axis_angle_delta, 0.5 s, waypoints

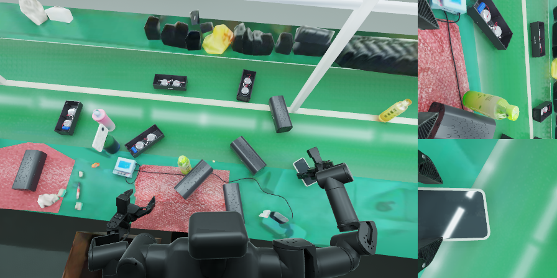R 430 -508 51, 22 10 -97, 43 -90 0, 76. L 253 327 202, 76 -23 -61, -26 -96 4, 108. Camera 79 12 1280, 39 2 -92, 5 -100 0

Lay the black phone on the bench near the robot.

right position: -6.3 -13.3 -0.7; rotation: 0.01 0.02 -1.00 20.6; gripper: 5.4
